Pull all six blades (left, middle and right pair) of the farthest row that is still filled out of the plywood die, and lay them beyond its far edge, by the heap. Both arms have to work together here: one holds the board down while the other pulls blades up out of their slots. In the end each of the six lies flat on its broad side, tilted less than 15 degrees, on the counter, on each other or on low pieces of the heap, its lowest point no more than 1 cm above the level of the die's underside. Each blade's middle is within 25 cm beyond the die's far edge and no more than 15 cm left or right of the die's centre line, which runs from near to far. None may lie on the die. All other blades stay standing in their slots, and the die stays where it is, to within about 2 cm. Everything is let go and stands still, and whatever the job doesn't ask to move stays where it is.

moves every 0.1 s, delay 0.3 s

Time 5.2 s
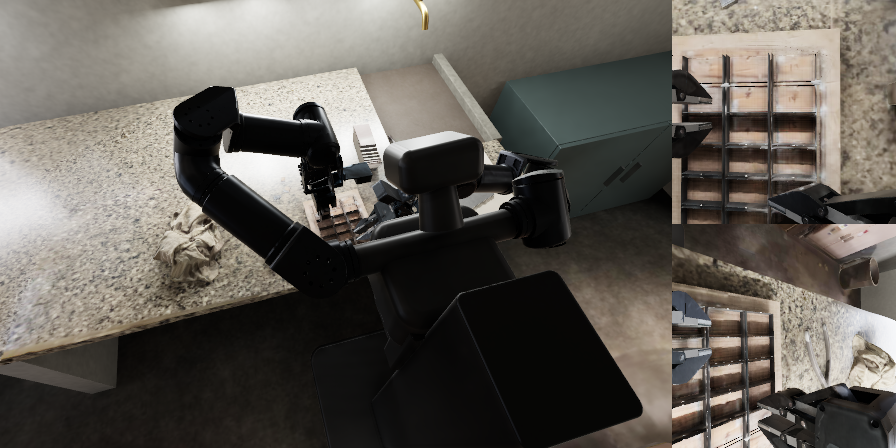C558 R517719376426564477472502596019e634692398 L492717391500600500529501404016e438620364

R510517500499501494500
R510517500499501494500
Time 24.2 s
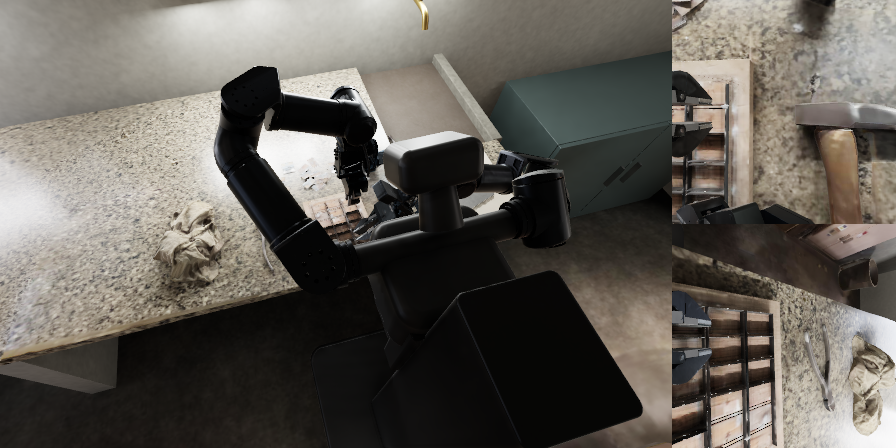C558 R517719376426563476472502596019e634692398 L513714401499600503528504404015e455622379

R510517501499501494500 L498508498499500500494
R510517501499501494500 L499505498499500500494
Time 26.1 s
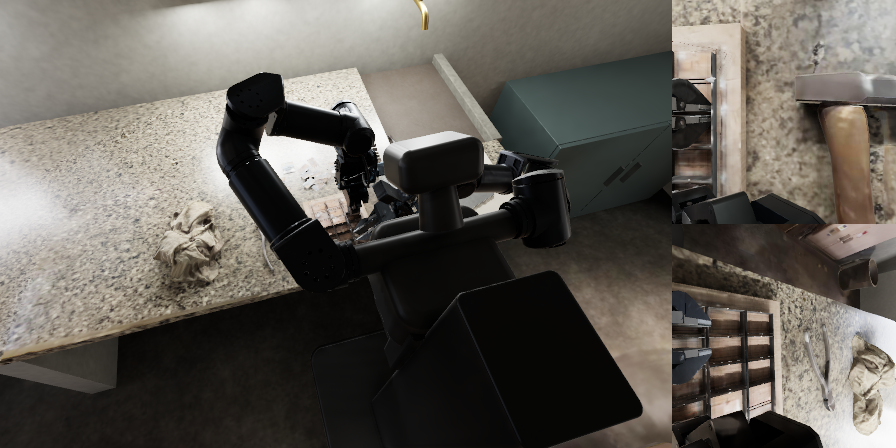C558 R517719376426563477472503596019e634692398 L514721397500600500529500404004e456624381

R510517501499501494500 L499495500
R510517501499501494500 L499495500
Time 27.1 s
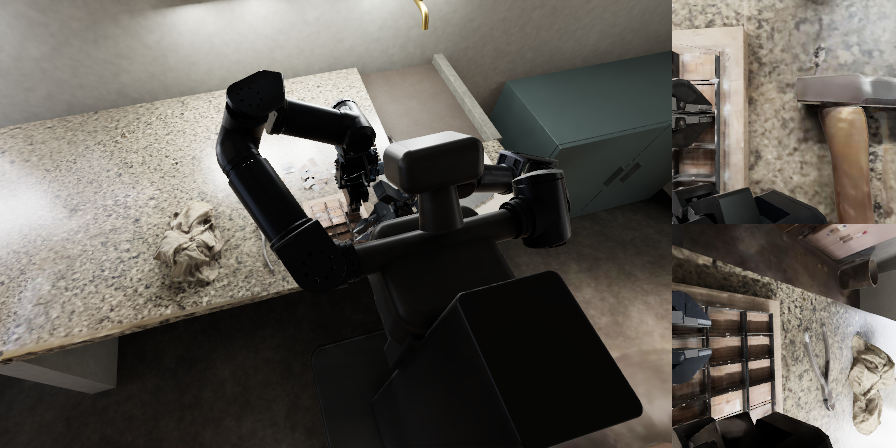C558 R517719376426563477472502596019e634692398 L513719397500600500529500404004e456622380

R510517501499501494500 L501489500
R510517501499501494500 L501490500
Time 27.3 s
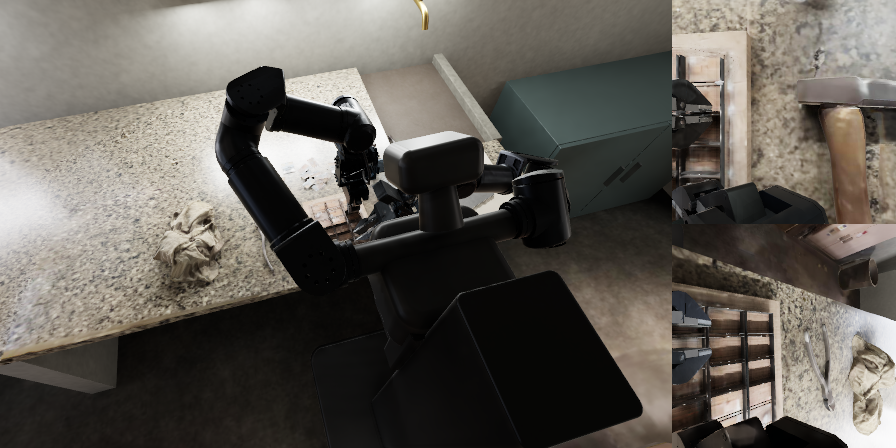C558 R517719376426563477472502596019e634692398 L513717397499600500529500404004e457619379

R510517501499501494500 L501494500
R510517501499501494500 L501496500
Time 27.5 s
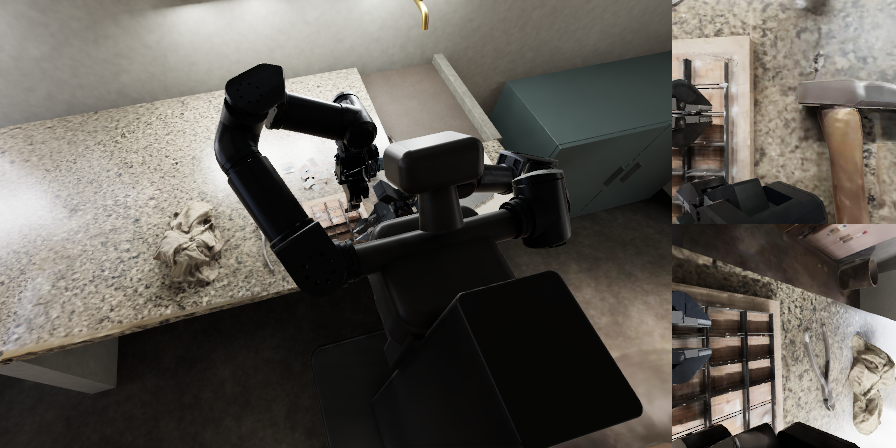C558 R517719376426563477472503596019e634692398 L513715398499600500529501404004e457618379

R510517501499501494500 L501498500
R510517501499501494500 L501498500
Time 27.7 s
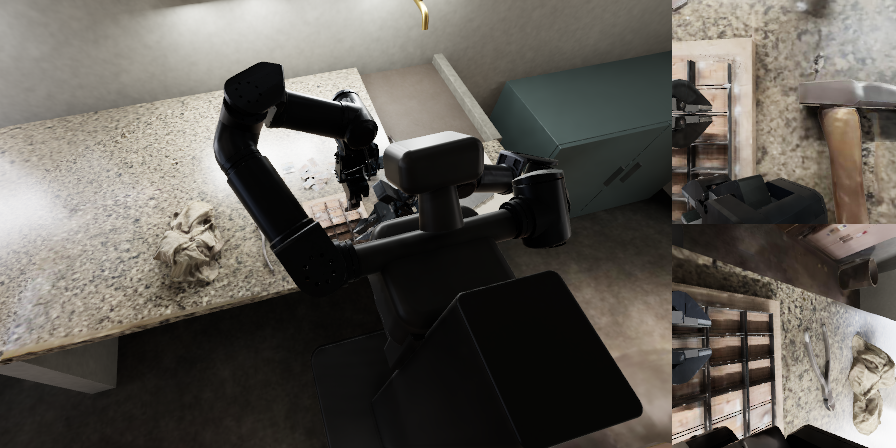C558 R517719376426563477472503596019e634692398 L513714398499600500529501404004e457617378

R510517501499500494500 L501498500
R510517501499500494500 L501498500
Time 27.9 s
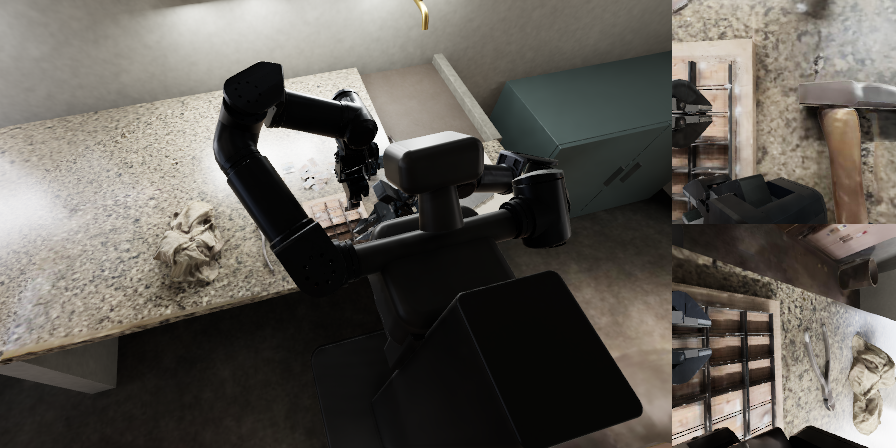C558 R517719376426563477472503596019e634692398 L513713397499600501529501404004e457617378

R510517501499501494500 L501498500
R510517501499501494500 L501498500
R510517501499501494500
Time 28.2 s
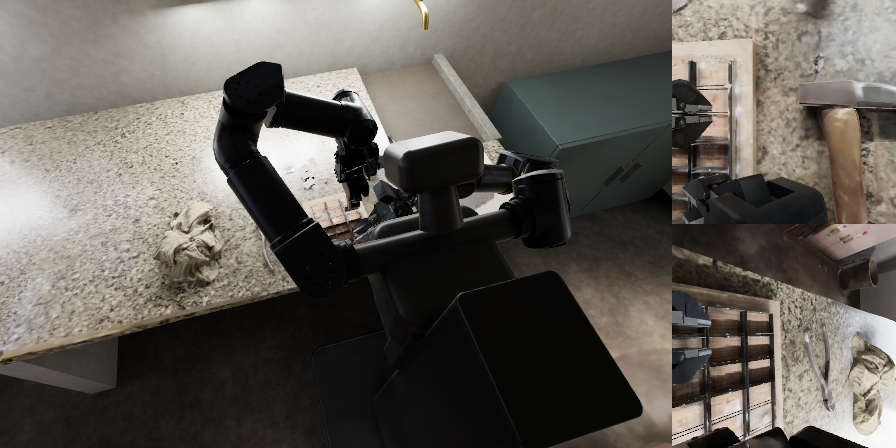C558 R517719376426563476471502596019e634692398 L513713397499600501529501404004e457617378

R510517501499501494500
R510517501499501494500
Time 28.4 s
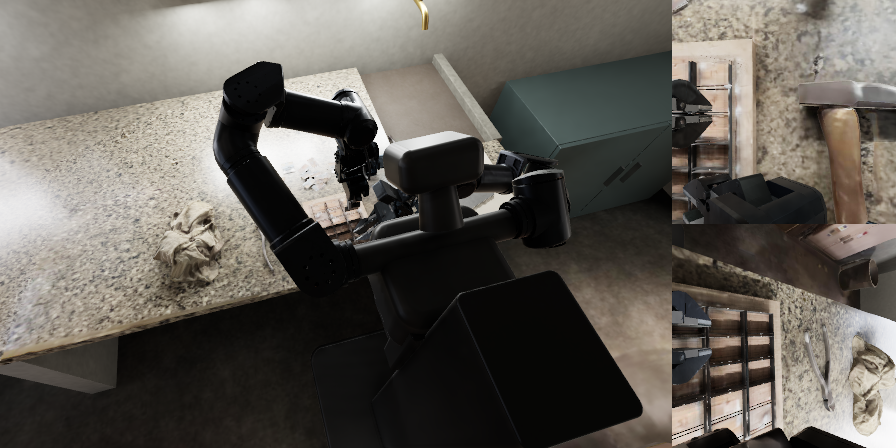C558 R517719376426563476471502596019e634692398 L513713398499600501528501404004e457617378

R510517501499501494500
R510517501499501494500 L499499506
R510517501499501494500 L498498512501500500500
R510517501499501494500 L495497524510500502500
R510517501499501494500 L493498531518500505500
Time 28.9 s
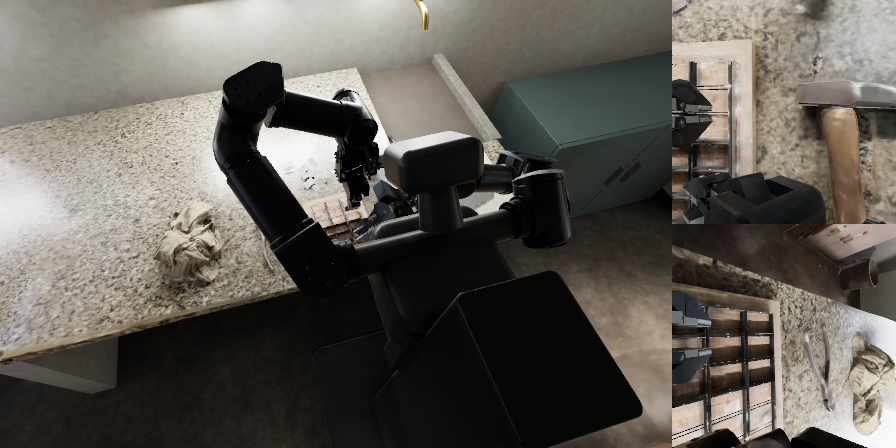C558 R517719376426563477472502596019e634692398 L513713398499600501528501404004e457617378

R510517501499501494500 L491500534521500507500
R510517501499501494500 L490502534521500507500
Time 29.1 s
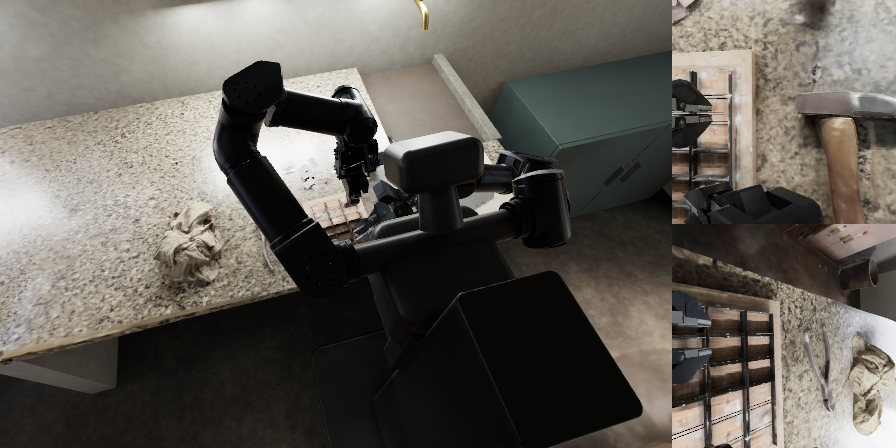C558 R517719376426563477472502596019e634692398 L512712401499600504528504404004e457617378

R510517501499501494500 L491509531520500507500
R510517501499501494500 L491516528520500507500
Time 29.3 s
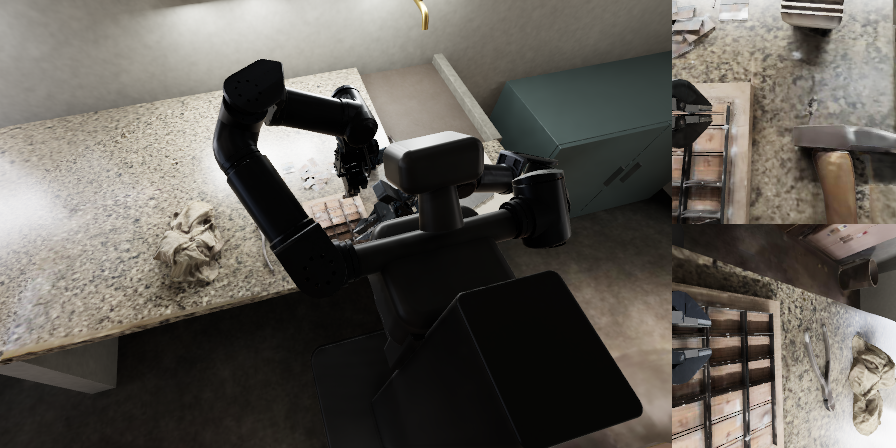C558 R517719376426563477472502596019e634692398 L511711409495598519528520406004e457615378

R510517501499501494500 L493521519516500506500e505522513
R510517501499501494500 L495524512512500505500e503528513
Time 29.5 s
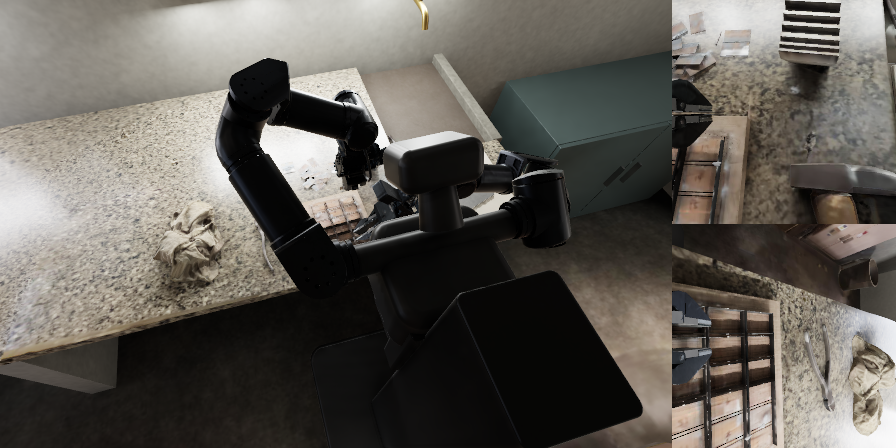C558 R517719376426563477472502596019e634692398 L509712417491593535527536411004e459615378

R510517501499501494500 L499519505505500503514
R510517501499501494500 L499513500500500501512
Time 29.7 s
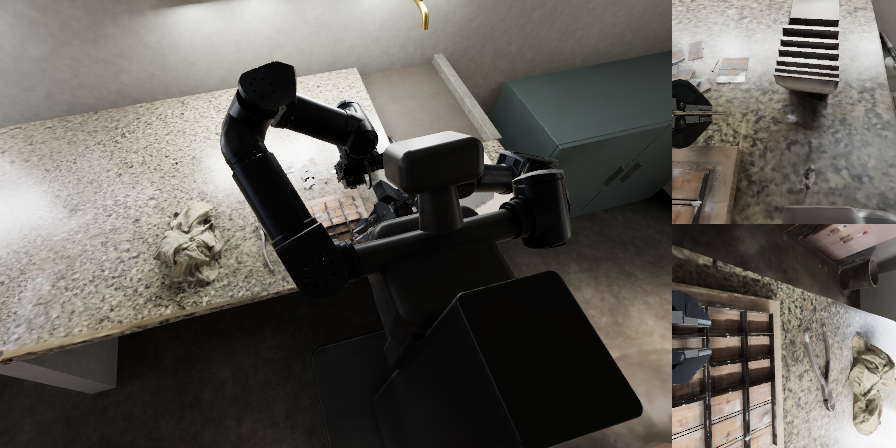C558 R517719376426563477472502596019e634692398 L508714423486586549525551418004e460617380

R510517501499501494500 L500505502500500500509
R510517501499501494500 L500503500
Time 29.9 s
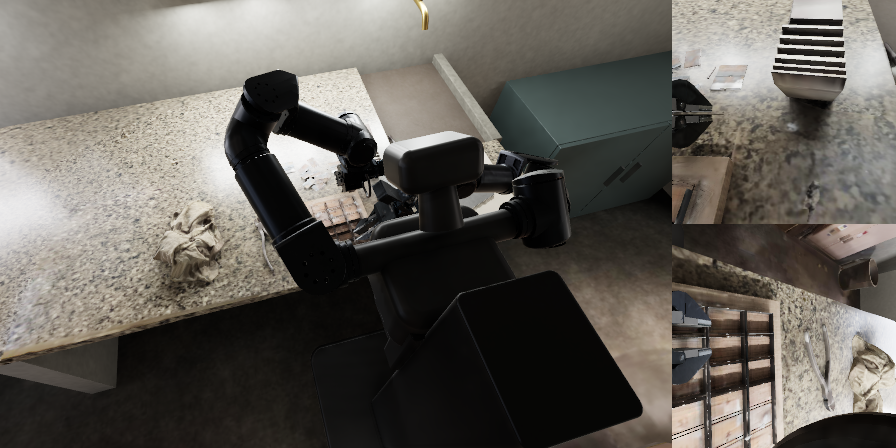C558 R517719376426563477472502596019e634692398 L507718425484582555523557422005e461622382

R510517501499501494500
R510517501499501494500
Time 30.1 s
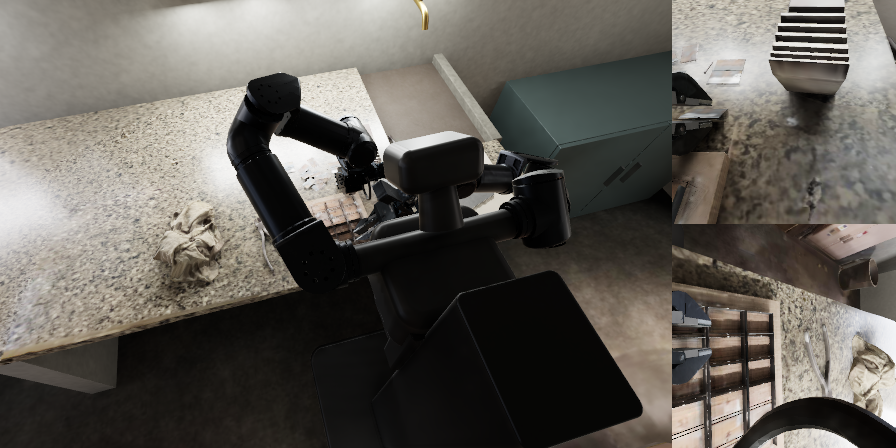C558 R517719376426563477472502596019e634692398 L507720425483582555523558422014e461623383

R510517501499501494500
R510517501499501494500
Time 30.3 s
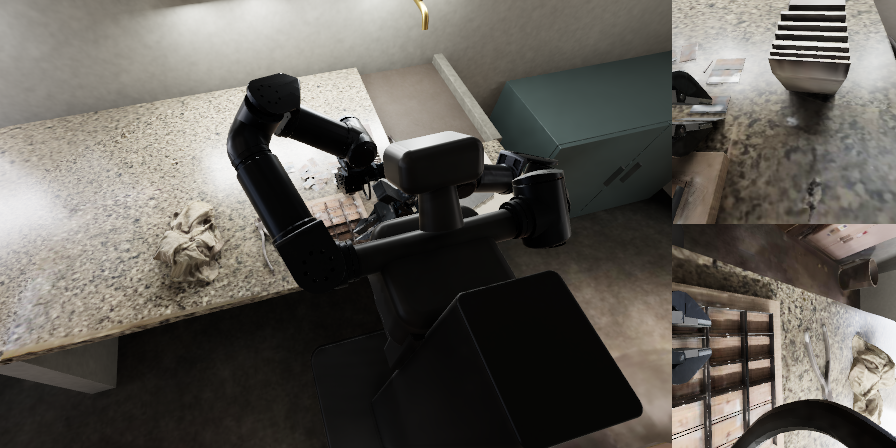C558 R517719376426563477472502596019e634692398 L507720425483582555523558422015e461623383

R510517501499501494500
R510517501499501494500
R510517501499501494500
R510517501499501494500
R510517501499501494500
R510517501499501494500
R507511500499501494500 L499492500
R504505500499501494500 L497483499
R503492500499500495500 L487471495
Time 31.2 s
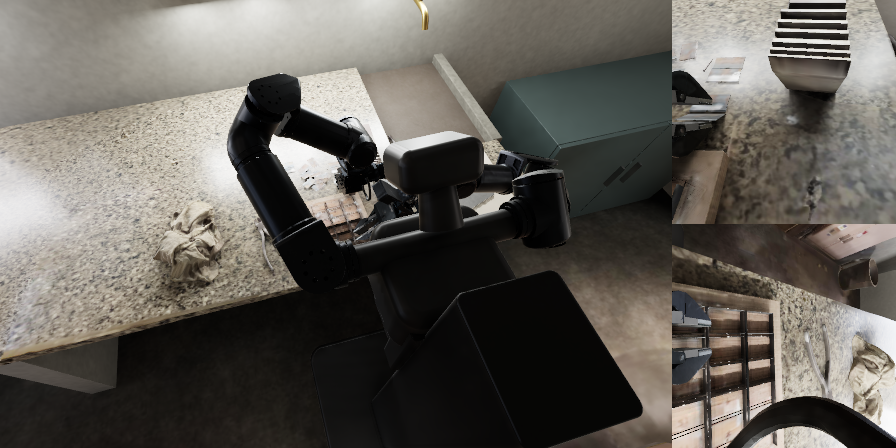C558 R517719376426563477472502596019e634692398 L507720425483582555523557422015e461623383

R501478500 L477465490e470485476
R506470507 L466469486501500500540e460493469
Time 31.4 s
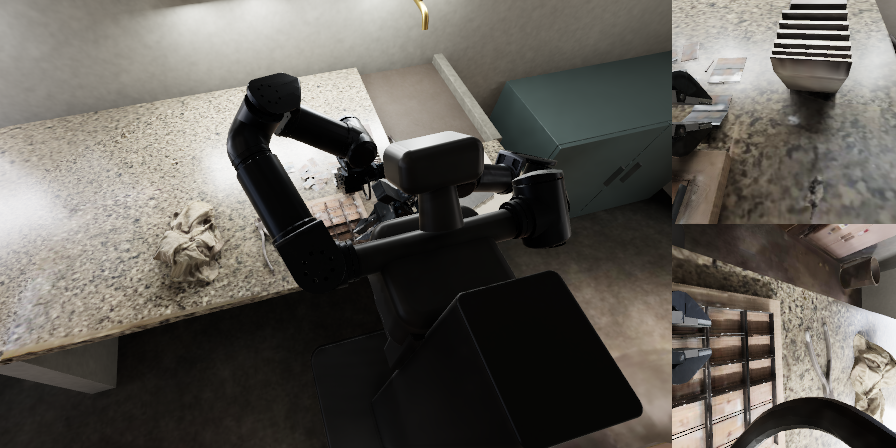C558 R517719376427565477473503596019e633693398 L506719425483582555523557421015e461622382

R515470514e519474511 L461477482501500499540
R525477517501501501540e535466507 L458483480501500499540
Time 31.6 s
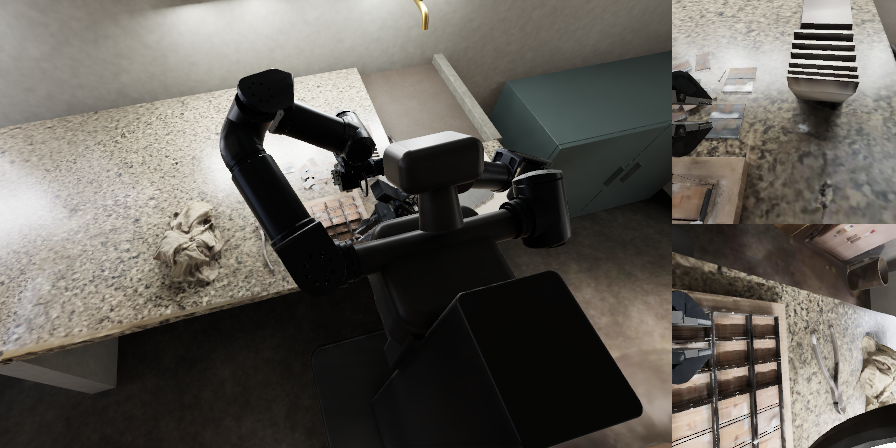C558 R519717375431568476472506596019e630693400 L503713423483582555523557421015e457619379

R528481520502501500540 L458484480501500499540
R525484516502501500540 L464486482500500500540
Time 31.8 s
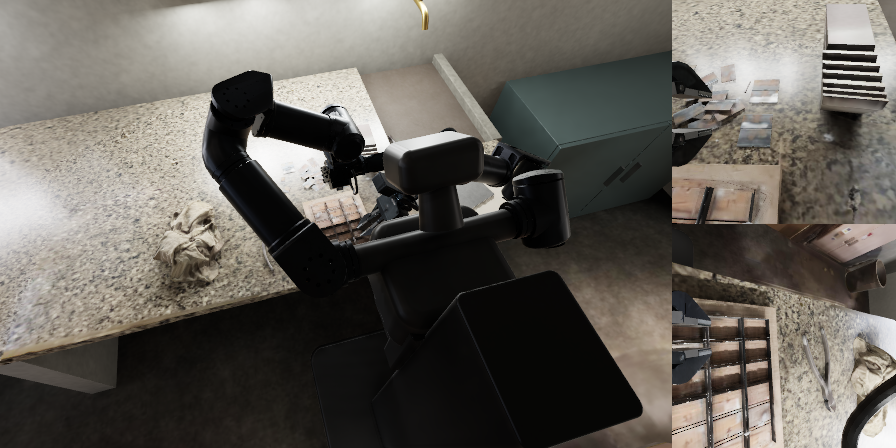C558 R520711376430567475472507596019e630691402 L495708420483582555522557421036e449618373

R521486513501501500540 L470487485501500500535
R514491508501500500540 L481491491501500499520
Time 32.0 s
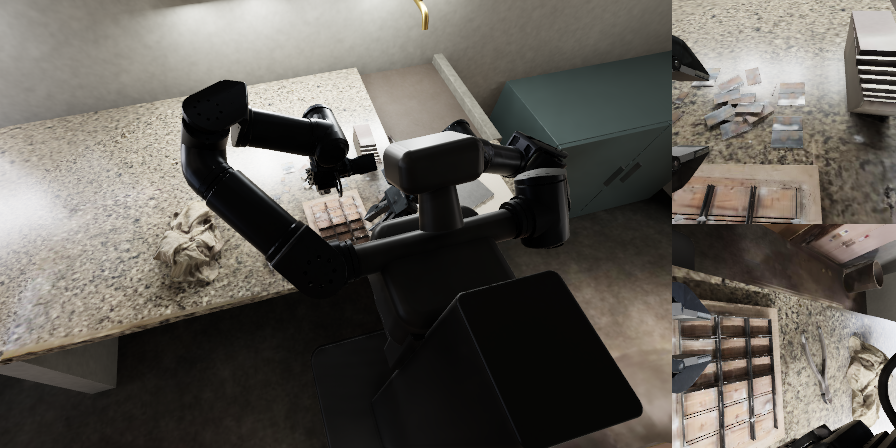C558 R526707379430567475472506596040e636685403 L487705416483582555522558421064e440618365

R508495506501500500533 L489494495500499499509
R503498502500500501518 L496496498e499491492
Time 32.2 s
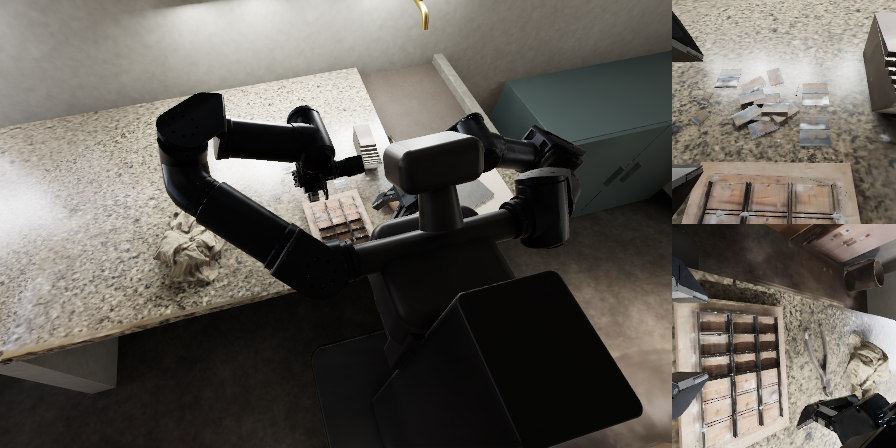C558 R530704381430567476472506596067e642680402 L479702413483582555522557421091e433620357

R501499501501500501507 L499497500e502491496
L498499500
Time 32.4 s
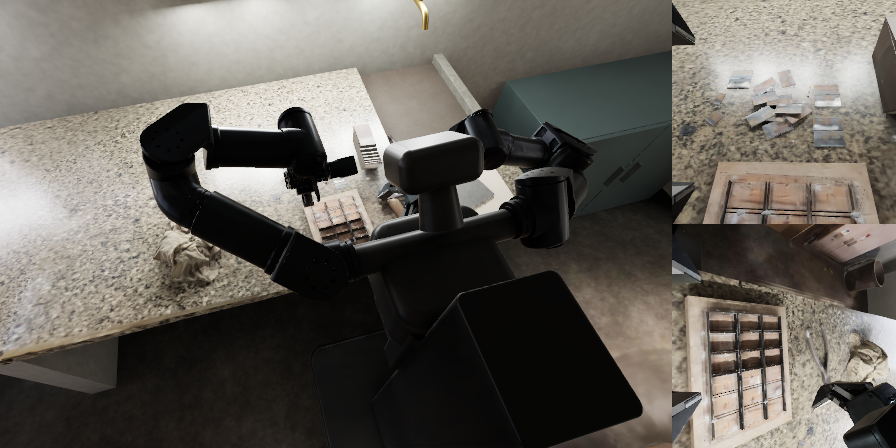C558 R533702383430567476472506596095e646678401 L476701411484582555523557421105e430620352

hold
hold
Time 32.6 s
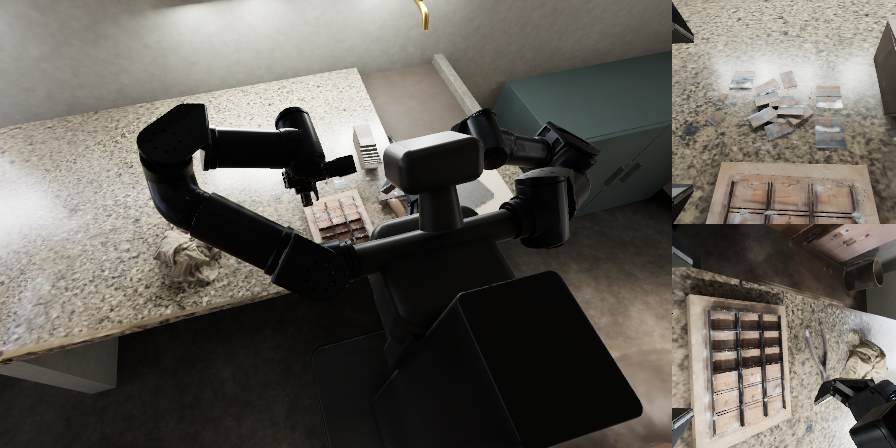C558 R533702383430567476473505596107e647677400 L475701411484582555524557421106e430619351

hold
hold
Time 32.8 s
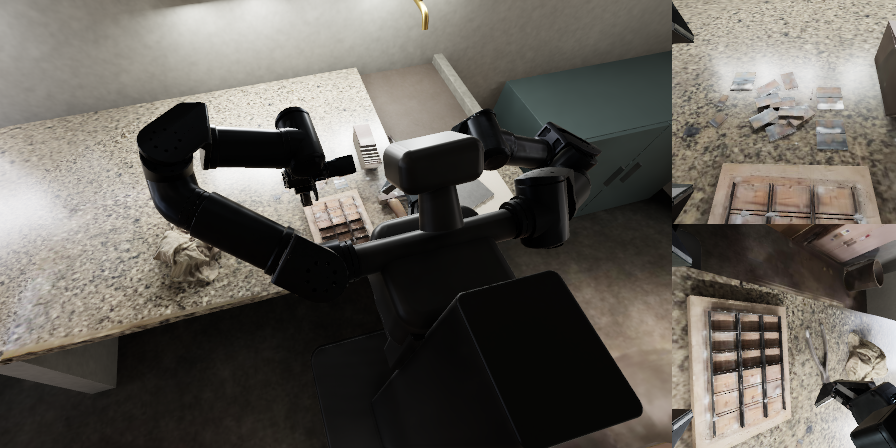C558 R533702383430567476472505596107e647677400 L475701411484582555523558422106e430619351

hold
hold
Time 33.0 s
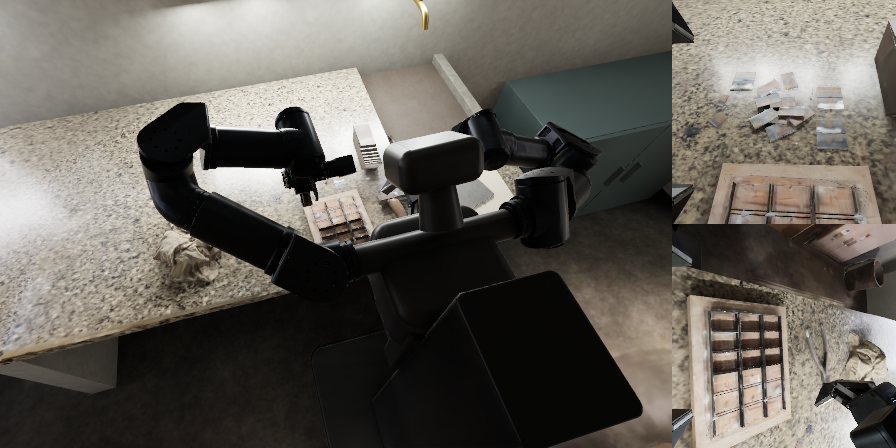C558 R533702383430567476472505596107e647677400 L475701411484582555523557422106e430619351

hold
hold
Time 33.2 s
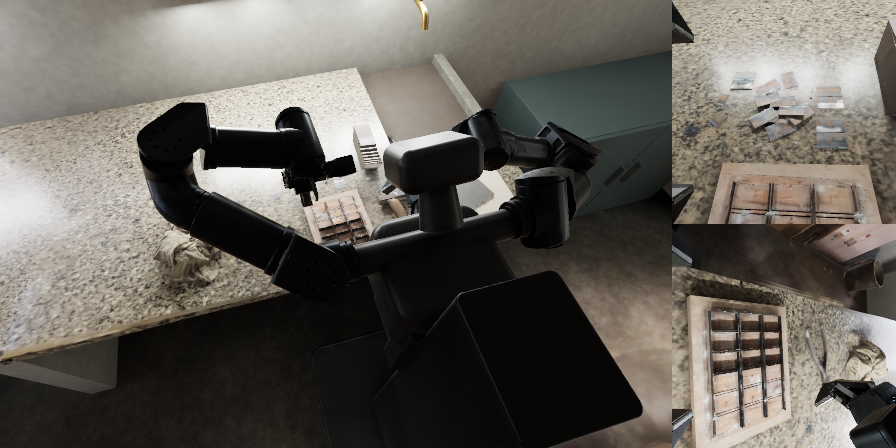C558 R533702383430567476472505596107e647677400 L475701411484582555523557421106e430619351

hold
hold
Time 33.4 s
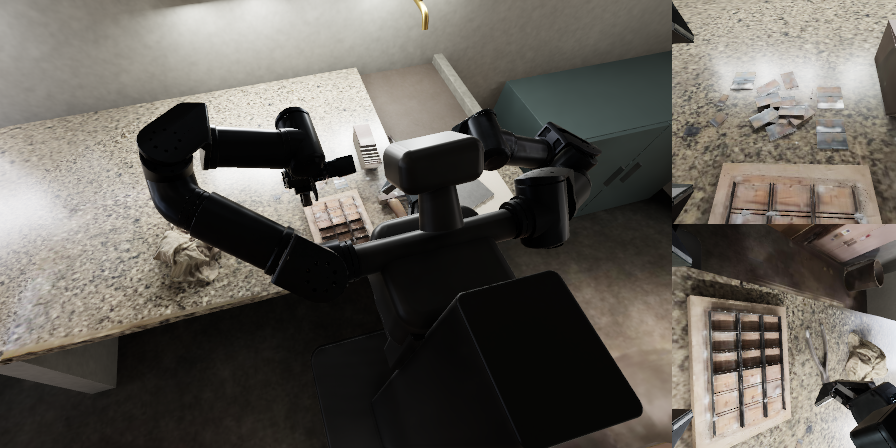C558 R533702383430567476472505596107e647677400 L475701411484582555523557421106e430619350

hold
hold
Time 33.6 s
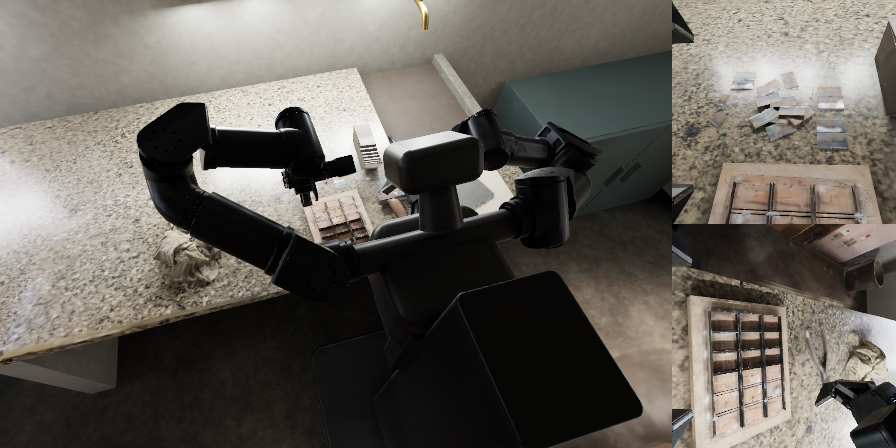C558 R534702383430567476472505596107e647677400 L475701411484582555523557421106e430619350

hold
hold
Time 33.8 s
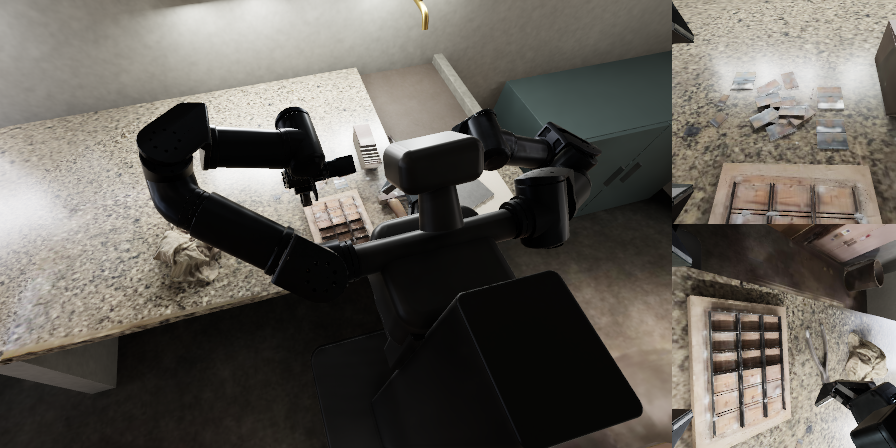C558 R534702383430567476472505596107e647677400 L475701411484582555523557421106e430619350

done
